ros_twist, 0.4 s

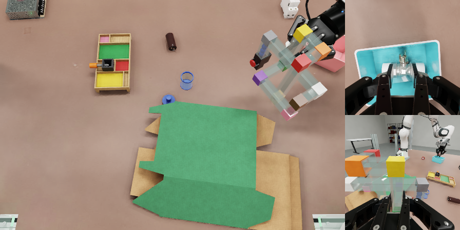R 431 -302 249, -44 79 -43, 87 49 0, 24. L 508 645 92, -8 -15 -98, -88 47 0, 32. Camera 20 -6 834, 40 -1 -92, -1 -100 1

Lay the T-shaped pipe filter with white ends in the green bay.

right_twist: {linear: {x: -0.002, y: -0.002, z: -0.047}, angular: {x: -0.01, y: 0.00, z: -0.01}}
right_gripper: {position: 0.000}
left_twist: {linear: {x: 0.000, y: 0.000, z: 0.000}, angular: {x: 0.00, y: 0.00, z: 0.00}}
left_gripper: {position: 0.032}
